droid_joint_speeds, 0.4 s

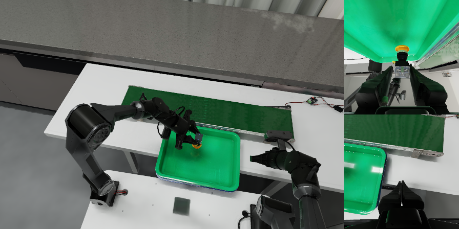R joints -9 46 -25 11 46 -21, 181 -282 116, 46 6 -88, 13 -99 0, 0. L joints -34 94 -51 -64 44 -70, 218 -21 123, -4 -72 -69, 99 -11 6, 35. Camera -197 -5 866, 56 10 -82, 17 -99 -1

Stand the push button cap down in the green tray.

[0.00, 0.00, 0.00, 0.00, 0.00, 0.00, 1.00, -0.01, 0.07, 0.06, -0.15, -0.09, 0.19, 0.80]
